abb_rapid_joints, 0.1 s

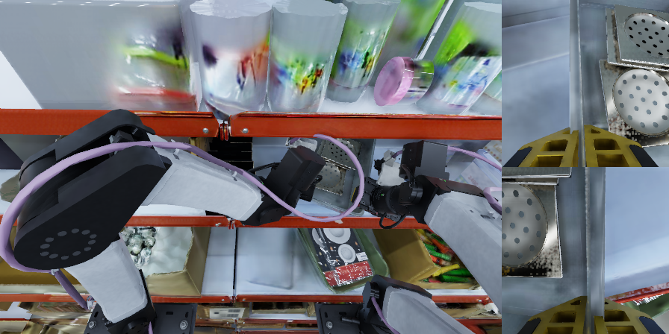R joints -16 53 30 -32 -15 9, 247 -256 413, 61 10 -79, -24 -92 -30, 2. L joints -58 97 49 18 -31 -18, 308 -107 448, 83 -37 -43, -39 -92 3, 2. Camera -96 22 874, 70 -2 -72, 0 -100 2
T_ROB_R: MoveAbsJ [-16.2,53.0,30.1,-31.9,-15.3,8.9], vmax, fine, tool0;
T_ROB_R: g_MoveTo 1.9;
T_ROB_L: MoveAbsJ [-58.1,97.1,49.3,18.1,-30.7,-17.9], vmax, fine, tool0;
T_ROB_L: g_MoveTo 2.1;

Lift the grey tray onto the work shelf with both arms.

T_ROB_R: MoveAbsJ [-18.9,56.4,28.2,-19.6,-21.4,6.9], vmax, fine, tool0;
T_ROB_R: g_MoveTo 0.0;
T_ROB_L: MoveAbsJ [-57.3,99.8,49.8,24.3,-31.2,-18.4], vmax, fine, tool0;
T_ROB_L: g_MoveTo 0.0;
